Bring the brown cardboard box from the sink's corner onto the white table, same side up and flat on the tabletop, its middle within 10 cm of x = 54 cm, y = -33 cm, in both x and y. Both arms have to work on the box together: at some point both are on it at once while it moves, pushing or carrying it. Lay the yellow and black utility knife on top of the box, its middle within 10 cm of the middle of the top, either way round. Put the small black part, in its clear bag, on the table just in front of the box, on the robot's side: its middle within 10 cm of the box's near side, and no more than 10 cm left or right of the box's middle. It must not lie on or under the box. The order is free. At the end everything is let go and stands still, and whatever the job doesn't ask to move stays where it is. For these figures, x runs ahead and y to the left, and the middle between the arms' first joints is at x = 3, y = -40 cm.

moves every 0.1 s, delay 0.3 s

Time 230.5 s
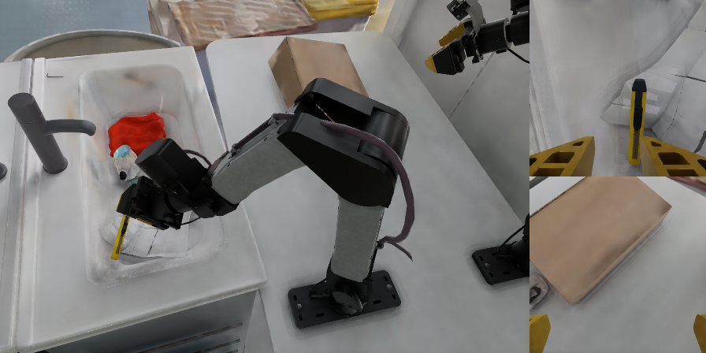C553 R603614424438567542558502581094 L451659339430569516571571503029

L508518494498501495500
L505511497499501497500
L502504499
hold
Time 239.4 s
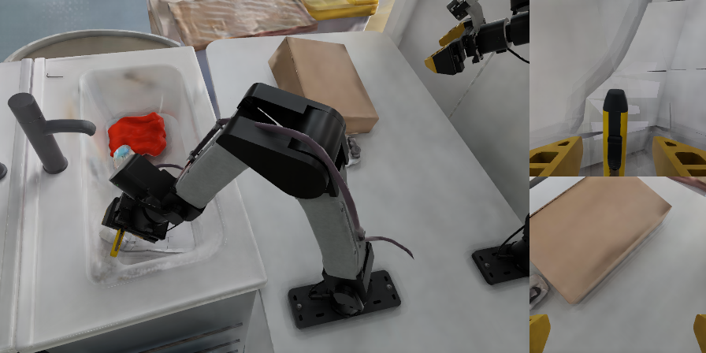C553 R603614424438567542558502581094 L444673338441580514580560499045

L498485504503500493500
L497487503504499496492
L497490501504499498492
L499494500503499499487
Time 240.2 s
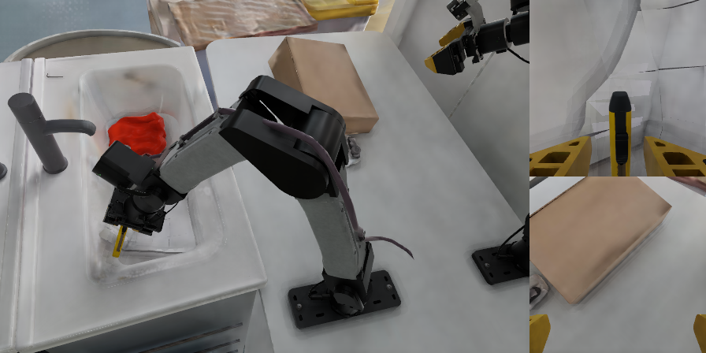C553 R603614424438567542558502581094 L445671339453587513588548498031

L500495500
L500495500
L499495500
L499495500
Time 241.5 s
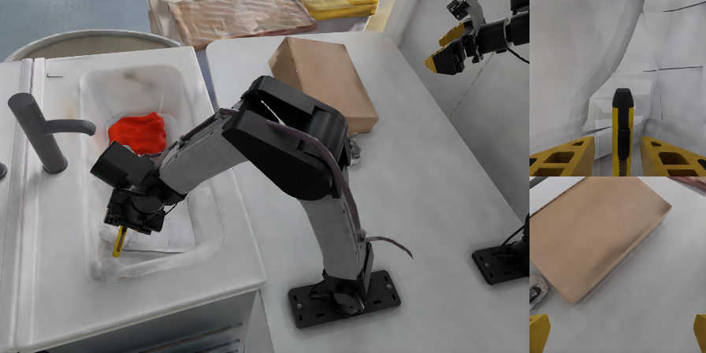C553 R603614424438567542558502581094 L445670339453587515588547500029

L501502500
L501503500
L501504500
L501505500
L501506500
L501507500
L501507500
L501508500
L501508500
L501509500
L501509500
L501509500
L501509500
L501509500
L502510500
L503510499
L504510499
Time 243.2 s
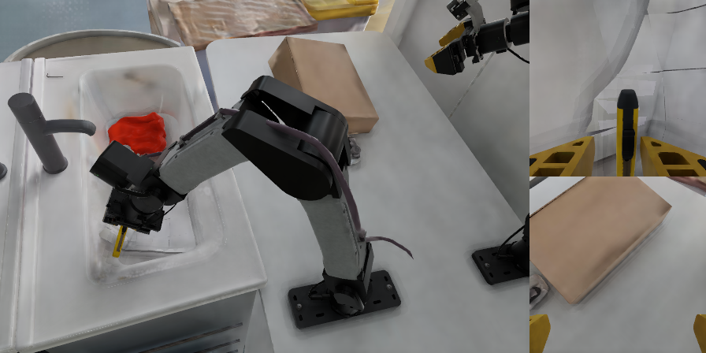C553 R603614424438567542558502581094 L445669339452587515588548500029

L504509499
L503506499
L502504500
L502502500
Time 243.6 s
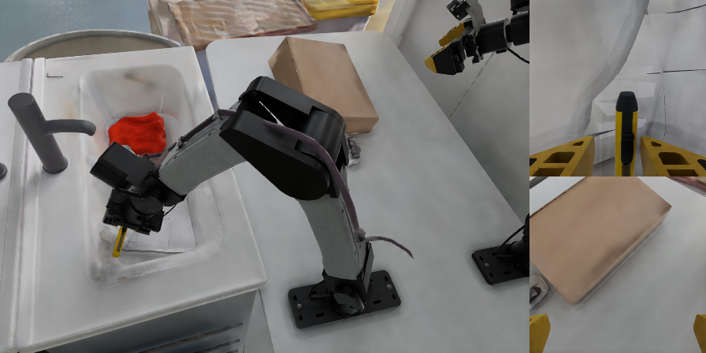C553 R603614424438567542558502581094 L444671339453587515588548500029

L501501499
L501501499
hold
hold
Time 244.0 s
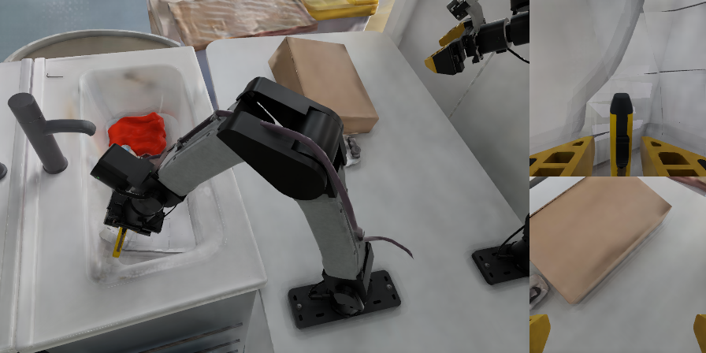C553 R603614424438567542558502581094 L445671339453587515588547500029

hold
hold
hold
hold
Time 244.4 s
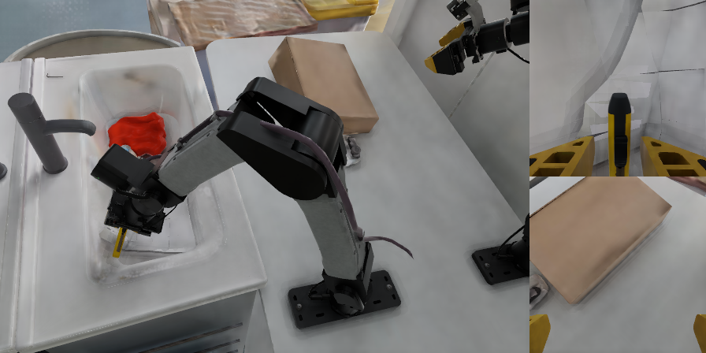C553 R603614424438567542558502581094 L445672339453587515588547500029

L500501500
L499502500
L499503500
L498503501
L498503501
L497502501
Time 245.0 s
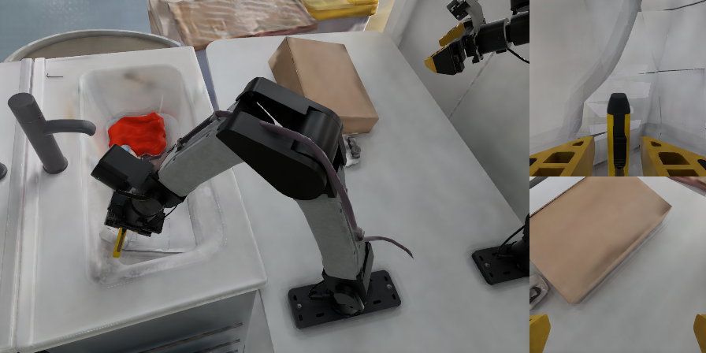C553 R603614424438567542558502581094 L445672339453587515588547500029

L497501501
L497500501
L497500501
L497499501
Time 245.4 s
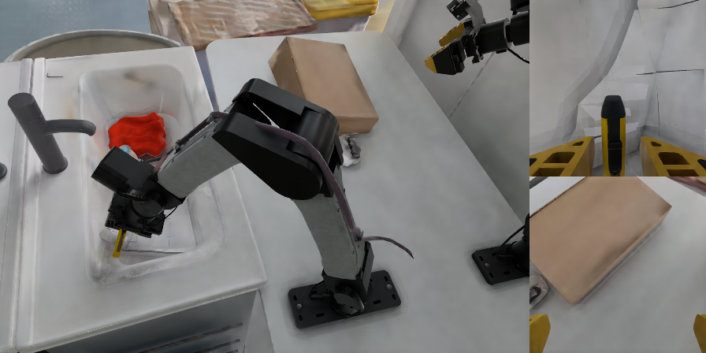C553 R603614424438567542558502581094 L445673339454588514588547500029

L497499501
L498499501
L498498502
L498498501
L497498501
L497498501
L498498501
L497498501
L498498501
L497498501
L497498501
L497497501500500501493
L497497501500500501493
L497498501500500501488
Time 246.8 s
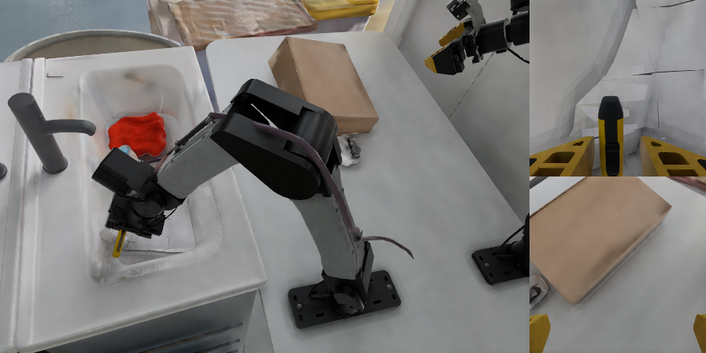C553 R603614424438567542558502581094 L445674339454588514589547500029

L498498500500500500491
hold
hold
hold
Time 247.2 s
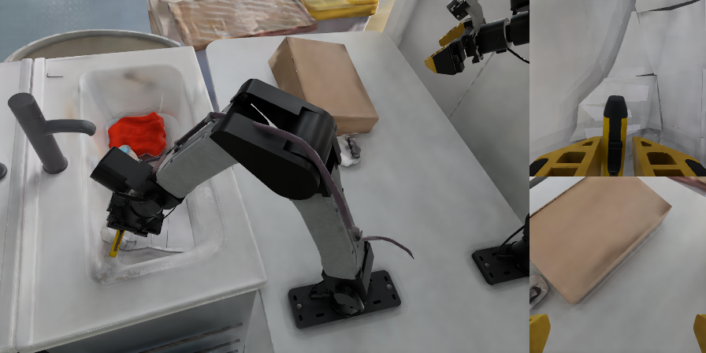C553 R603614424438567542558502581094 L444674339453587515588547500016

hold
L501500500500500500494
L501500500500500500494
L501500500500500500490
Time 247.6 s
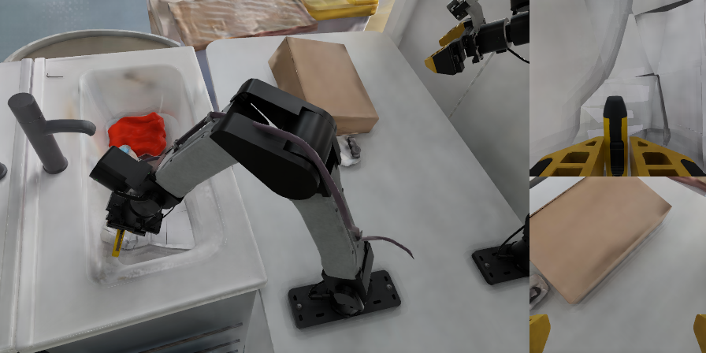C553 R603614424438567542558502581094 L444673340453587515588547500014

L500500500500500500494
L501500500500500500495
L500500500500500500495
hold
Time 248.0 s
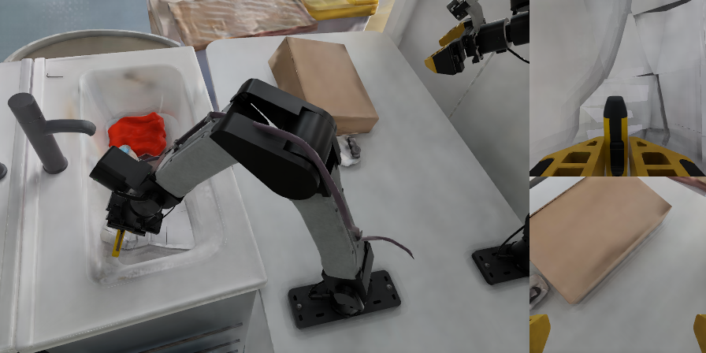C553 R603614424438567542558502581094 L444673339453587515588547500013

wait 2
L501499500
L502497499
L503495499
L504493499
L504491499
L504489498
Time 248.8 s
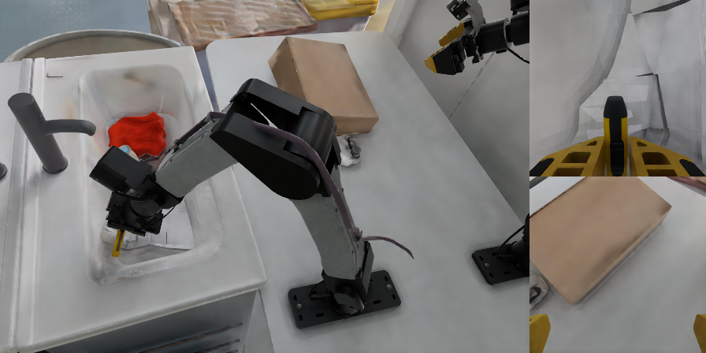C553 R603614424438567542558502581094 L444673339454587514588547500013

L503488499
L502488499
L502488499
L501488499
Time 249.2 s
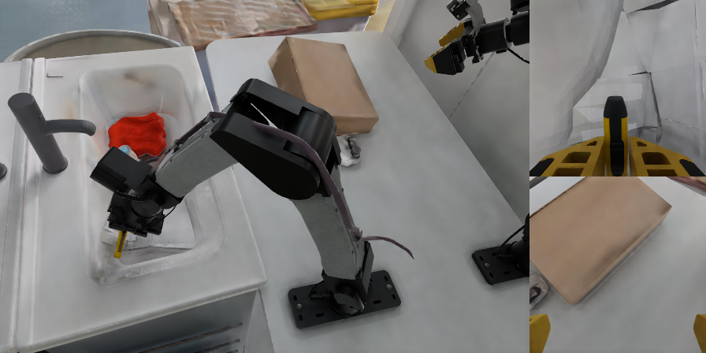C553 R603614424438567542558502581094 L445674339455588514589546500013

L502488500
L502488500
L502490499
L502496499
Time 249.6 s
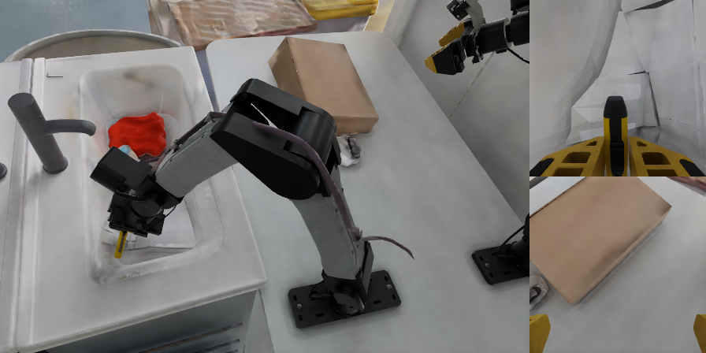C553 R603614424438567542558502581094 L445674339455588514589546500013

L503501499
L503503499
L502502499
hold
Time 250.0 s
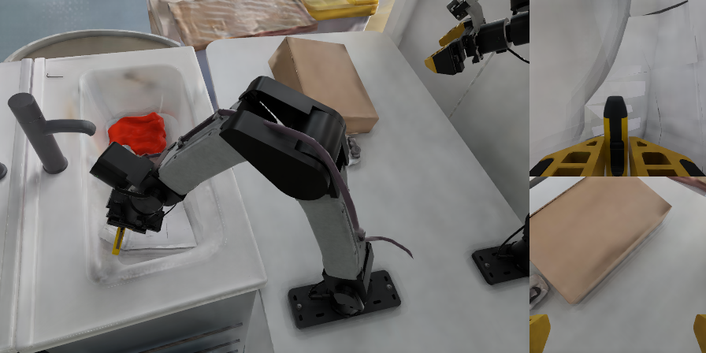C553 R603614424438567542558502581094 L445670339453587515588548500013

hold
hold
hold
hold
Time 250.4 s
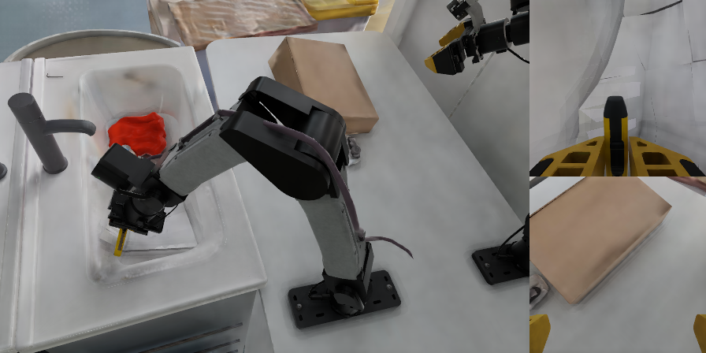C553 R603614424438567542558502581094 L445671339453587514588547500013

L499501500
L498503501
L497504501
L496506501
L496507502
L495508502
L494509502
L494511502
L494511502
L495513502
L495513502
L495512502
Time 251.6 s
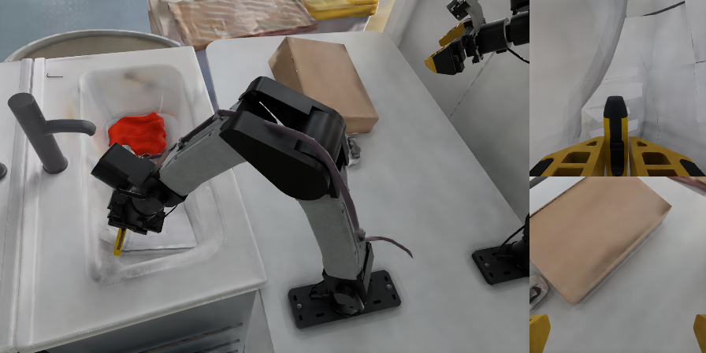C553 R603614424438567542558502581094 L445671339453587515588548500013

L496511502499500499514
L495511502499500499505
L495507501
L495502501
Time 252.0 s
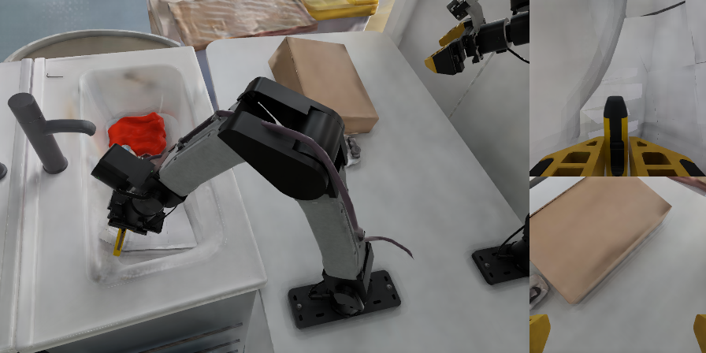C553 R603614424438567542558502581094 L445672339453587515588548500015

L496499501
L498500501
hold
hold
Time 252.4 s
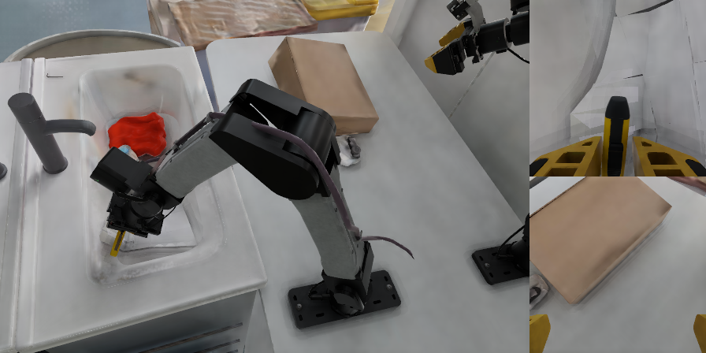C553 R603614424438567542558502581094 L444674339454588514588547500018

hold
hold
hold
L500500500500500500495
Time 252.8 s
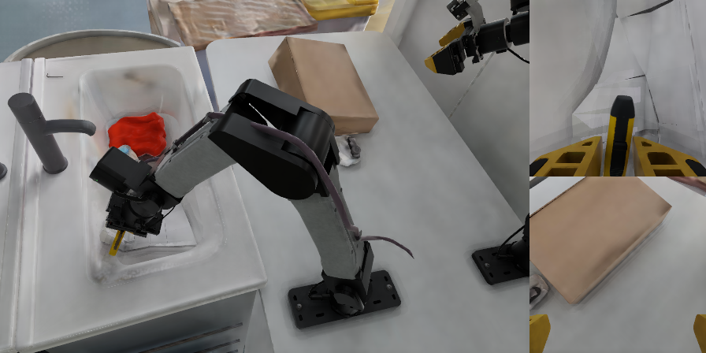C553 R603614424438567542558502581094 L444674339454588514588547500018

L500500500500500500495
hold
hold
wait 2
L500500500500500500494
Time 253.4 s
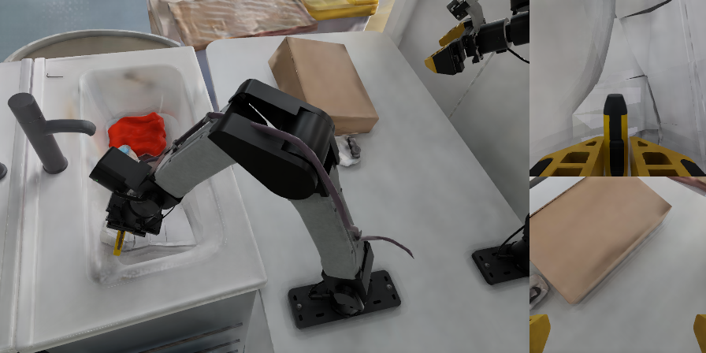C553 R603614424438567542558502581094 L444674339454587514588547500014

L500500500500500500494
L500500500500500500494
hold
hold
L501498500
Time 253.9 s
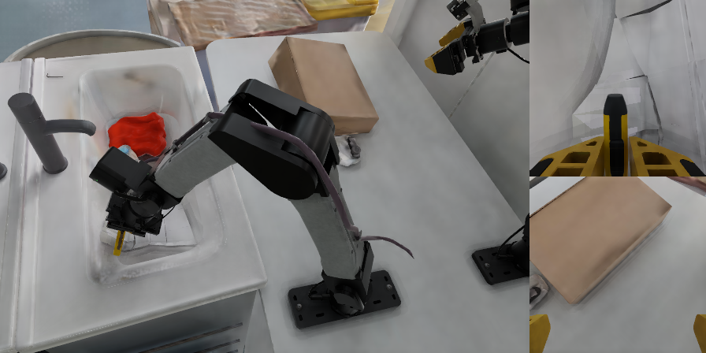C553 R603614424438567542558502581094 L444674339454587514588547500014

L502496499
L504493499
L505489498
L508484497
L511479496
L511474497
L512473496
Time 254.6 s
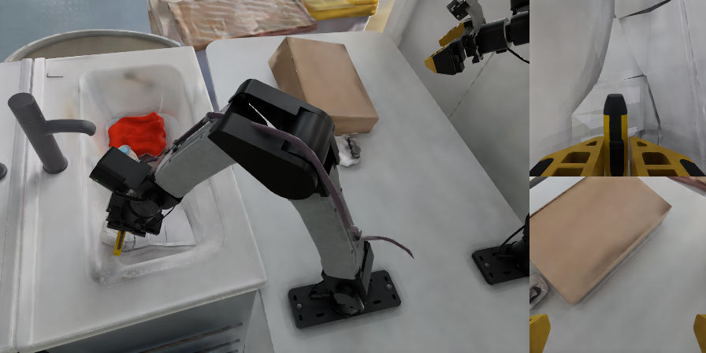C553 R603614424438567542558502581094 L444674339454588514589546500013

L512481496
L511489496
L511494496
L511494496
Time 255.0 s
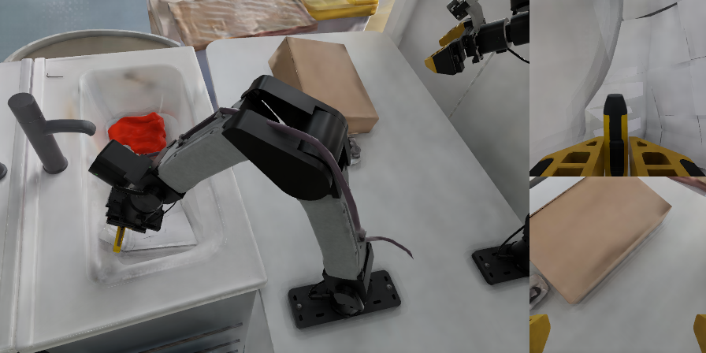C553 R603614424438567542558502581094 L445669339453587514588547500013

L511494496
L510494497
L506494498
L503495499
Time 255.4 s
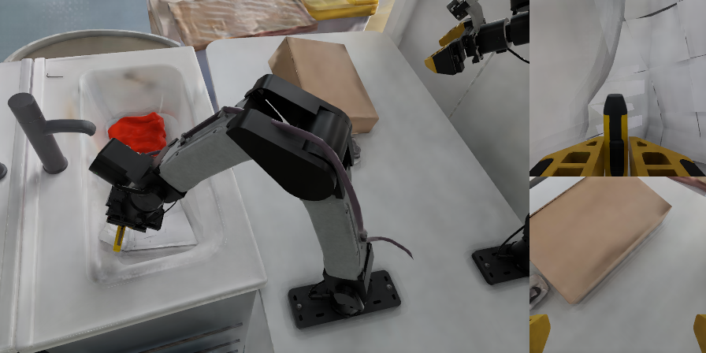C553 R603614424438567542558502581094 L446668339453587514588547500013

L503498500
hold
hold
hold
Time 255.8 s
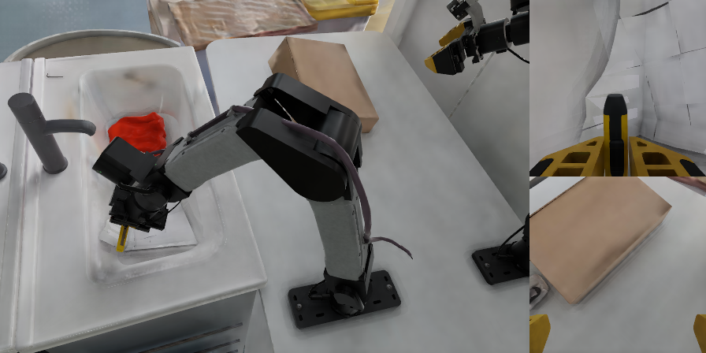C553 R603614424438567542558502581094 L447666338453587514588547500013

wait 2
L502493501502500499490
L503486501503500497490
L504470503506501495490
L502456507509501494490
L496442512512501496490
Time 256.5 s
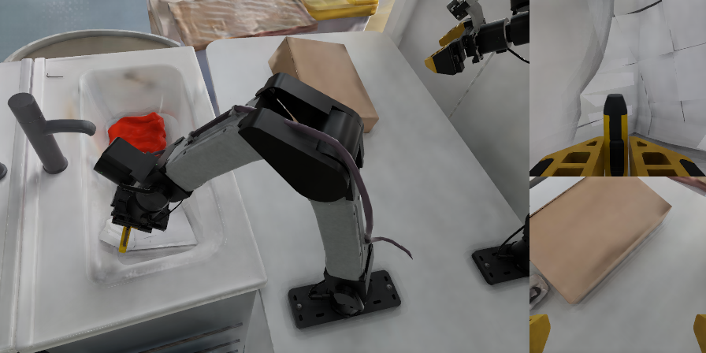C553 R603614424438567542558502581094 L449666337455589513589545500013

L492435513514500497490
L497438515514500496490
L501442518514500495490
L509447525513501496490
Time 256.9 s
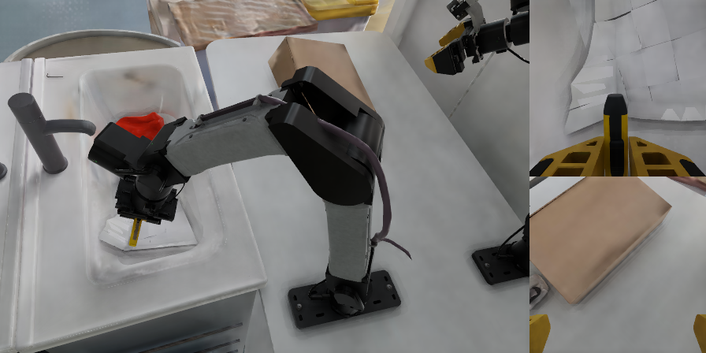C553 R603614424438567542558502581094 L455656337467593516594533500013

L514450531513501497490
L518460536510501498490
L521469542508502499490
L521477540507502499490
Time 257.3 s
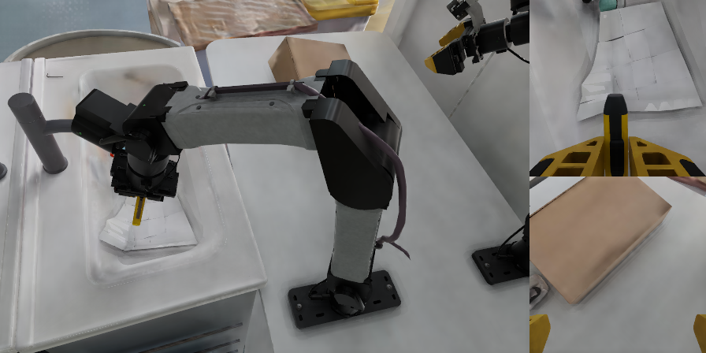C553 R603614424438567542558502581094 L460640340476594524597524504013

L521481537505501500490
L522482537505500500490
L523484536503500500490
L524486534
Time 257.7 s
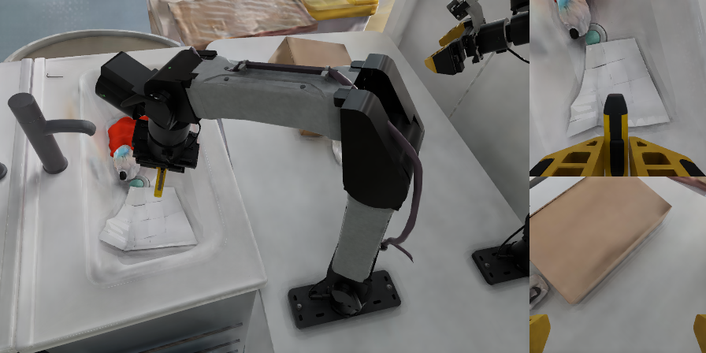C553 R603614424438567542558502581094 L469633351480594529598521502013

L523487533
L521486532502499501490
L522486532
L522485534502499500490
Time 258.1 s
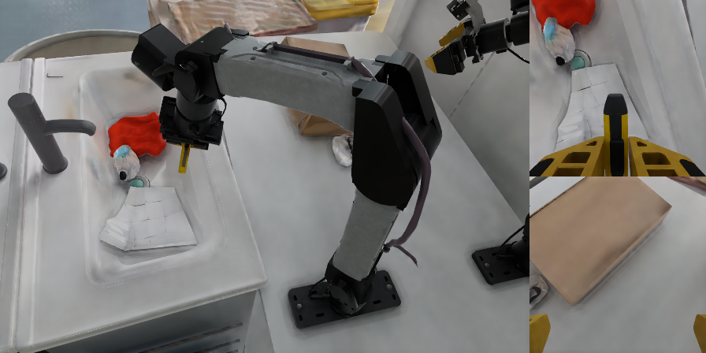C553 R603614424438567542558502581094 L478630362482593531598519499013

L521483534
L520483536502498501490
L521486536
L521489536501499501490
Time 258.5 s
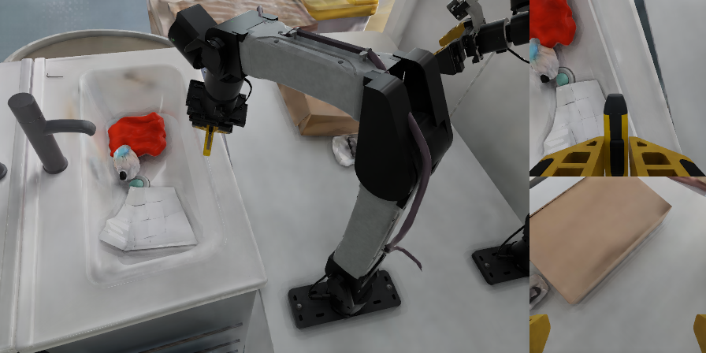C553 R603614424438567542558502581094 L488628372484594530598518497013

L521493536
L522498536500498499490
L521500536
L522501536500498498490
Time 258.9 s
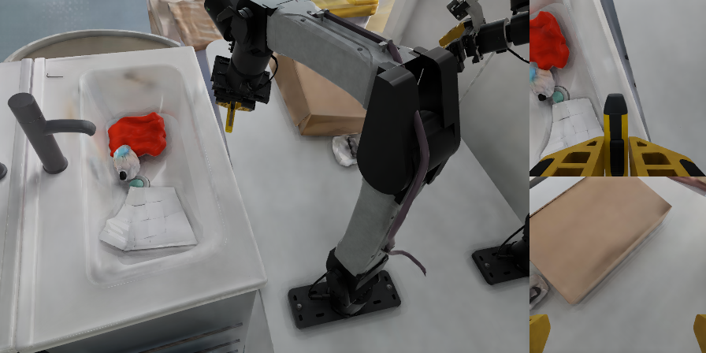C553 R603614424438567542558502581094 L498623382483593532598519496013

L523501538
L523502537
L524503537501498499490
L525504537
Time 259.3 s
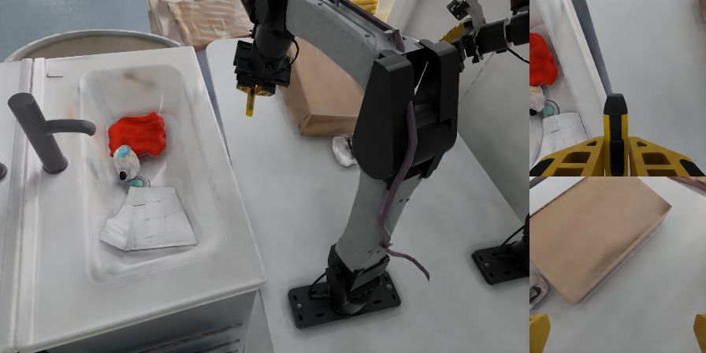C553 R603614424438567542558502581094 L507621391485593533598518495013

L521505533
L523506534501498500490
L524507535502498500490
L523507534
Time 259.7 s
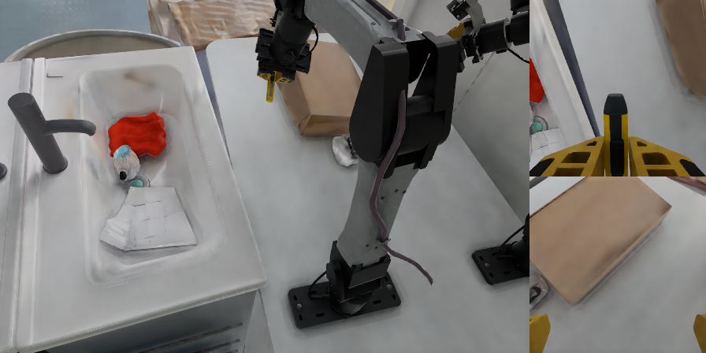C553 R603614424438567542558502581094 L517621401486593534598517495013

L524508536502498500490
L525508538503498500490
L523509535503498500490
L525509536503498500490
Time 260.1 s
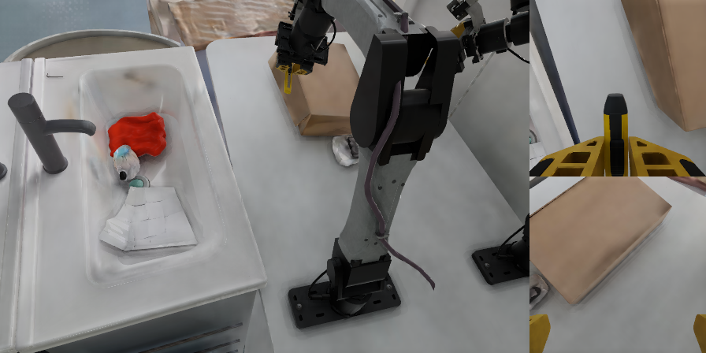C553 R603614424438567542558502581094 L526621409487593535599516495013

L526509538503497500490
L524508537503498501490
L526510536502498501490
L526511536502498501490
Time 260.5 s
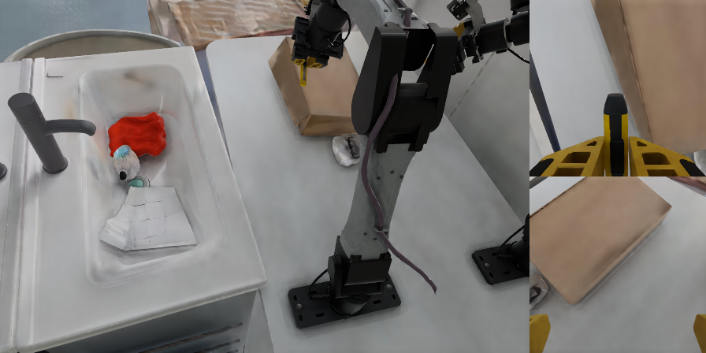C553 R603614424438567542558502581094 L535622418487592538599516495013

L524511533502498500490
L526514533
L527515534501498501490
L525515533
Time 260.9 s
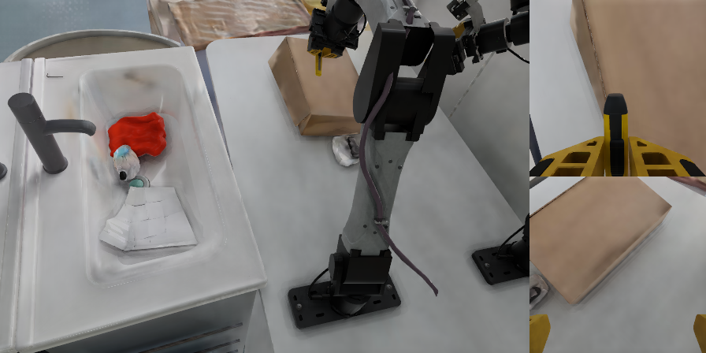C553 R603614424438567542558502581094 L544623428487590541599516496013

L521525528499498501490
L516534525497498501490
L506543519494498501490
L501546513492499502490
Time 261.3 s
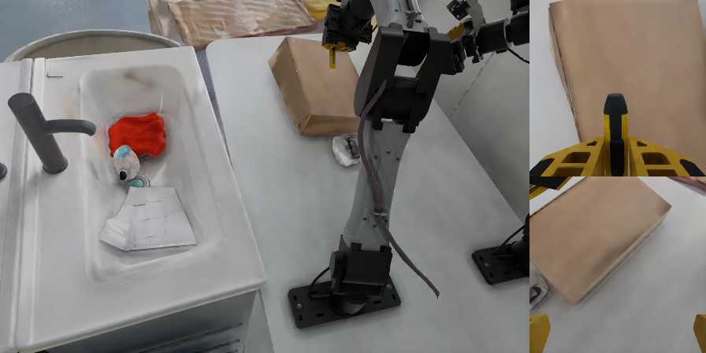C553 R603614424438567542558502581094 L553624436487590542599516496013

L499537509494499502490
L497531508496500501490
L497526507497500501490
L496528507496500501490
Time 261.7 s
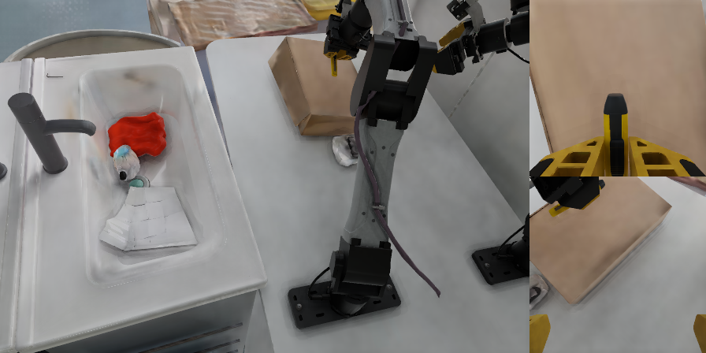C553 R603614424438567542558502581094 L555634440486592537599516497013

L496530507495500501490
L496531507496500501490
L496527506
L496523505
